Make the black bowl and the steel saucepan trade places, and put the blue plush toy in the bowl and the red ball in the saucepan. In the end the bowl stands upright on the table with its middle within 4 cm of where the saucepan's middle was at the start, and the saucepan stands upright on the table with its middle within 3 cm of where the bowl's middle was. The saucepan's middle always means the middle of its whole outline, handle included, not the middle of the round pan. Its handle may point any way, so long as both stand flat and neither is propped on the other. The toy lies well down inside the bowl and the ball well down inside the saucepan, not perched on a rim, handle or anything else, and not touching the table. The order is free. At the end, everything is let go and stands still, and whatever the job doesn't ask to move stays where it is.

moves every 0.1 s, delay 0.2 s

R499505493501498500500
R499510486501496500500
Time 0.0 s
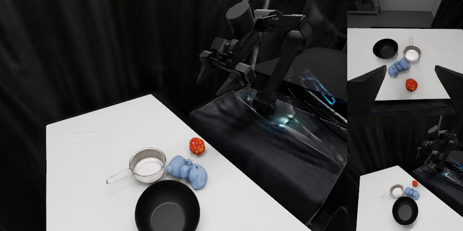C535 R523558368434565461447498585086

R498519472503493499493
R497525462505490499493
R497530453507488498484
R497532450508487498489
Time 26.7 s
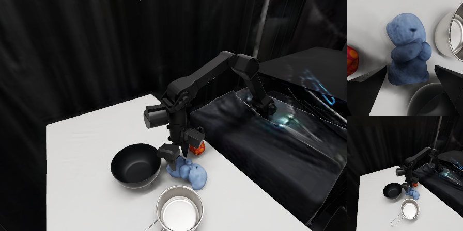C535 R502622348504595469454475415085

R501509497500500500460
R501504499500500500460
R501501500500500500460
R500500501500500500460
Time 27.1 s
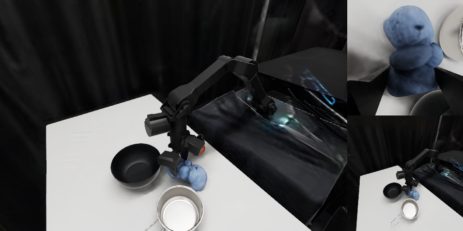C535 R502626347504595469454475415065

R500500501500500500460
R500500500500500500460
hold
hold
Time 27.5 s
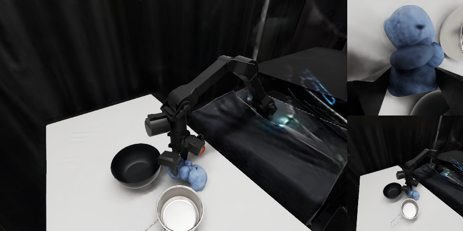C535 R502626347504595469454475415065

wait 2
R502490502
R504480503
R507467511499510500490
R511461518498519499490
R506460522497528498490
R501462521496530498490
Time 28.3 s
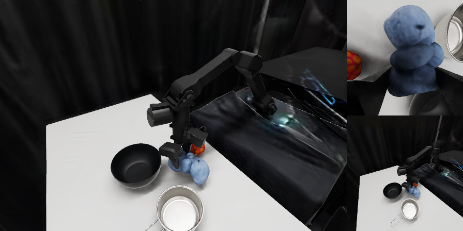C535 R505614351500595468443474422065

R490467518494532498490
R481471516493532498490
R472478510492532497490
R466482505492532497490
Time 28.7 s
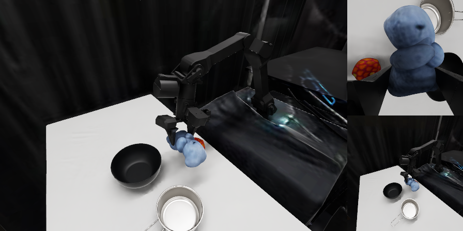C535 R501600358487593464415471456065

R462492500491532497490
R460497497489531497490
R457505492488530496490
R456509490487529496490
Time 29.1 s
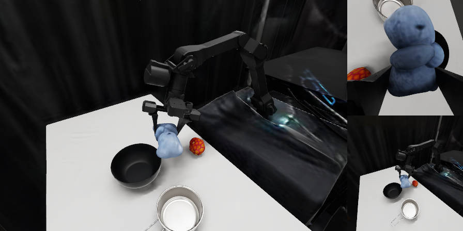C535 R486596359473589462404472501065

R458515488488524497490
R462518487489520497490
R473515490493513498490
R483510493496507499490
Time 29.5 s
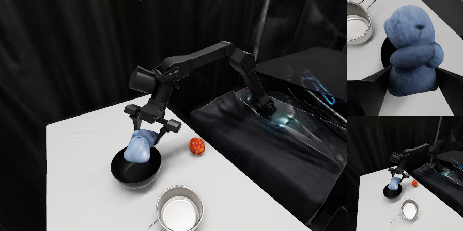C535 R470602355463583459410479538065

R492505497
R498502499
hold
hold
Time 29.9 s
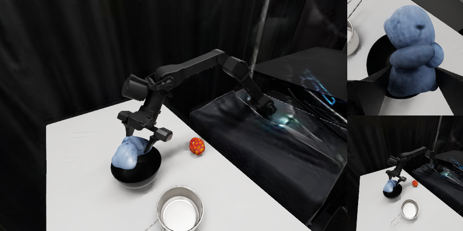C535 R466605353461582459412481544065

hold
hold
R499508498
R497517497
R497527497
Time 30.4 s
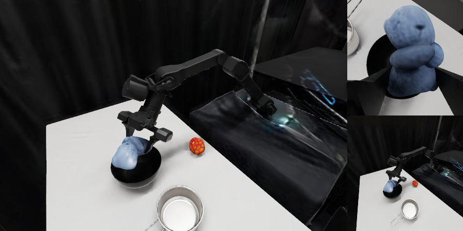C535 R465606353461582459412481544065

R499531499
R500525500
R500518500
R499512500
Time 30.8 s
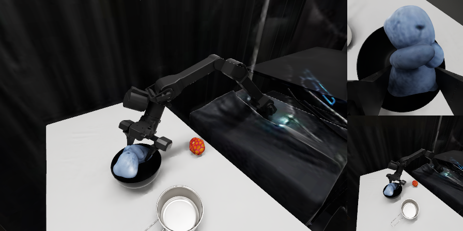C535 R465616352462583459412481544065

R500511500
R500507500500501500521
R500503500500500500521
R500501500500500500520
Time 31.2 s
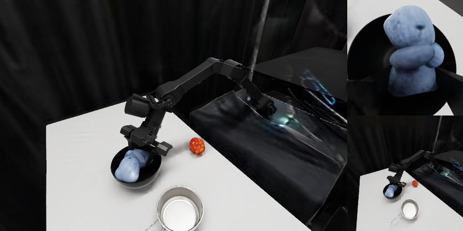C535 R465620352461582459413481545065

hold
hold
hold
hold
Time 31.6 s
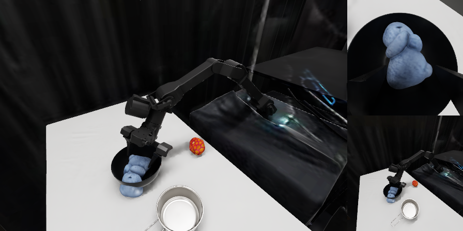C535 R465620352461582459413481545085

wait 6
R503490502
R505481504
R519470510501502498500
R531464516502503497500
R545471522505506493500
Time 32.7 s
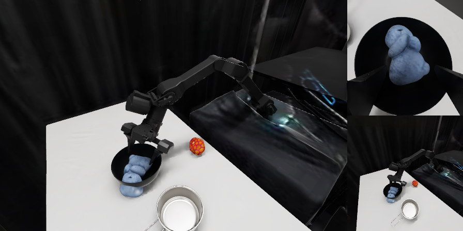C535 R468614354462583459413482545085

R553478524506508490500
R557487524508510489500
R558491524509510489500
R559497525510509489500
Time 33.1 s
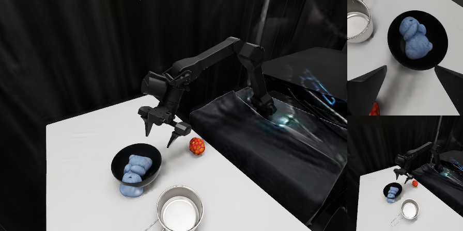C535 R491603364469591472417489554085

R559499525510508489500
R556507523509507491500
R552512522508505493500
R534517514506503496500
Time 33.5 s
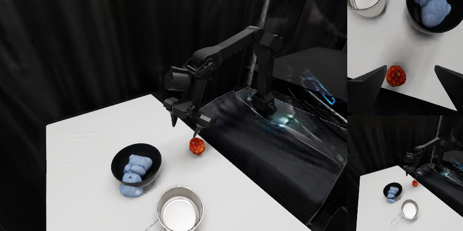C535 R512602372479597486421492561085

R517518507504502498500
R506511502
R502504501
hold
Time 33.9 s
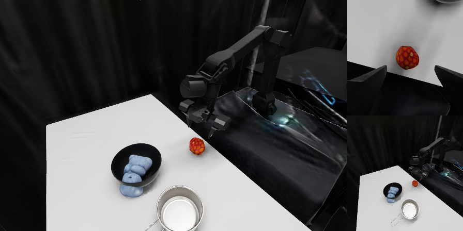C535 R522609376483598492422492563085

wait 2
R499508500
R498517499
R496528498
R494534497
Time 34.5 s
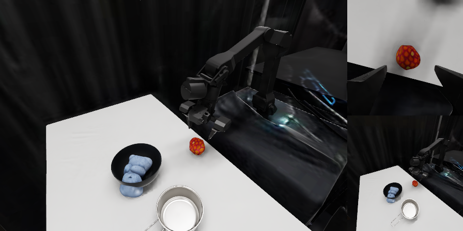C535 R521612376483598492423492563085

R495530497
R496522498
R497516499
R497514498
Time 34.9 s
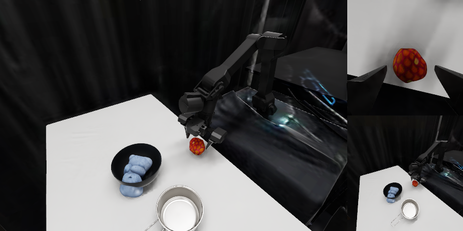C535 R519623375483598492423492563085

R499508499500500500460
R500503500500500500460
R500500500500500500460
R500500500500500500460
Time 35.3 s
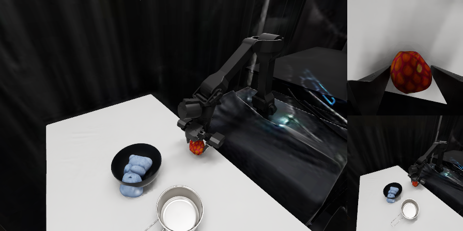C535 R519627375483598492423492563054

R500500500500500500460
R500500500500500500460
hold
hold
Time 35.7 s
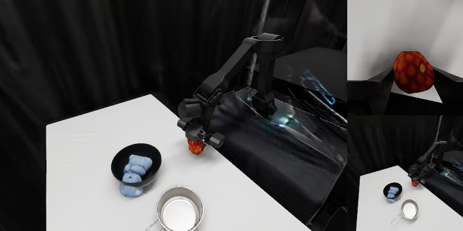C535 R519627375483598492423492563053

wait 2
R499489497
R499479495
R493466478497499502490
R488461464496498504490
R483464449494499505490
R481473443492501506490
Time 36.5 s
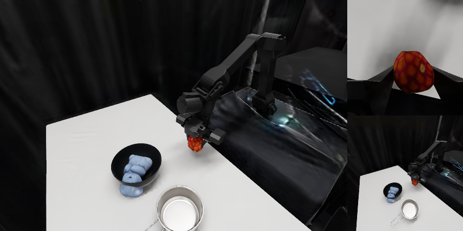C535 R516615367480597489422491562053

R480480438490503506490
R480483437490503506490
R480488436489504505490
R479492435489504504490
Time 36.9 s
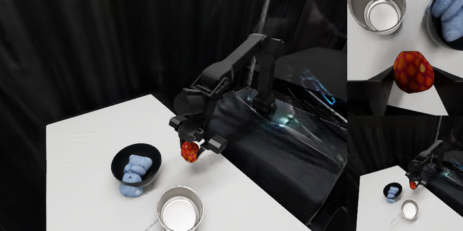C535 R508607343472594479425492565053

R479499437490504503490
R481503440491503502490
R486509456494502501490
R490512470496501501490
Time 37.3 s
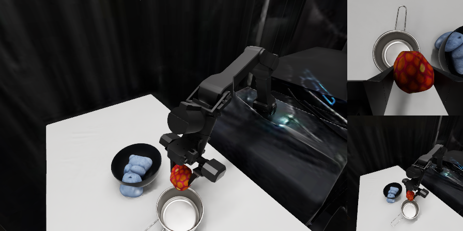C535 R499607316466588467428498570053

R495509487
R498503496
hold
hold
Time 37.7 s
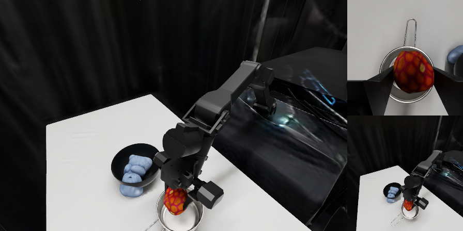C535 R498610310465587466429499570053

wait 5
R501512498
R502525497
R502532498
R501531500
R500524501
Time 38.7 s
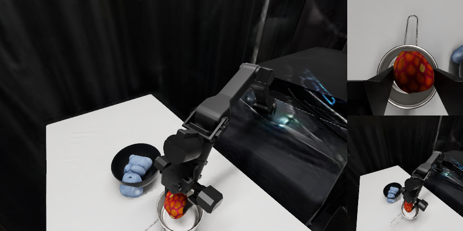C535 R498618310465587465429500570053

R499517501
R500509501500500500523
R500504501500500500523
R500502500500500500522
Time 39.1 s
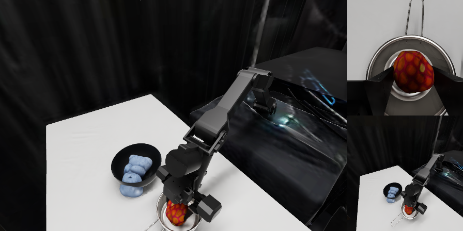C535 R498625310465587465429500570054

hold
hold
hold
hold
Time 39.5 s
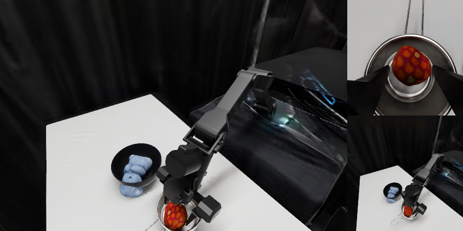C535 R498625310465587465429500570076

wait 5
R503493504
R506486506
R511474511
R514467514
R514462516
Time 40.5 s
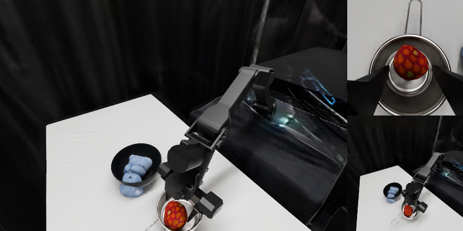C535 R500619312465587465429500570076

R513460515
R510468511
R507477507
R503489503
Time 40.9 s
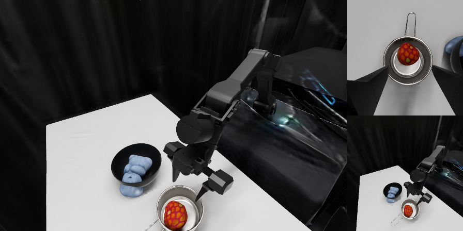C535 R505603317465587465429500570076

R501497501
hold
hold
hold
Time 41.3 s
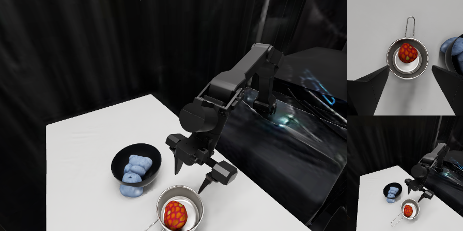C535 R506601318465587465429500570076

hold
hold
hold
hold
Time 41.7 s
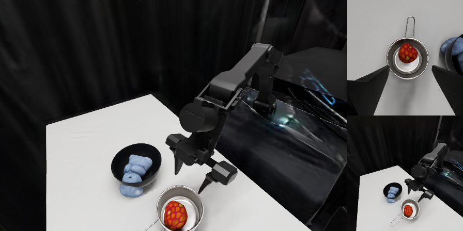C535 R506601318465587465429500570076

hold
hold
hold
hold
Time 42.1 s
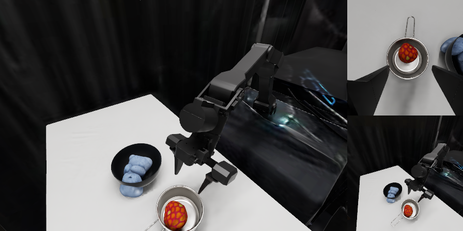C535 R506601318465587465429500570076

hold
hold
hold
hold
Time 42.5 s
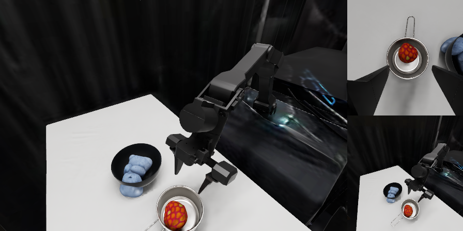C535 R506601318465587465429500570076

done
